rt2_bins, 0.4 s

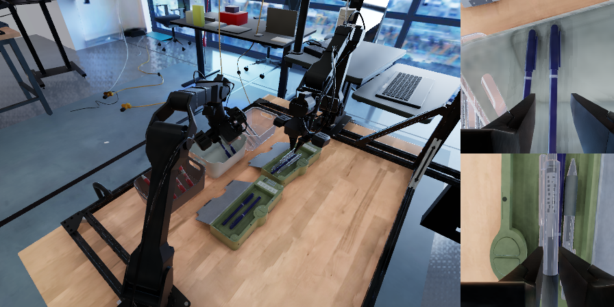R -2 -144 91, 4 23 -97, 100 -9 2, 10. L 214 -20 102, 9 -35 -93, 27 91 -32, 24. Camera -258 517 629, 49 -59 -64, -77 -63 0

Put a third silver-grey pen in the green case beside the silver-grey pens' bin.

0 123 130 127 130 131 121 255 132 127 126 128 125 120 177
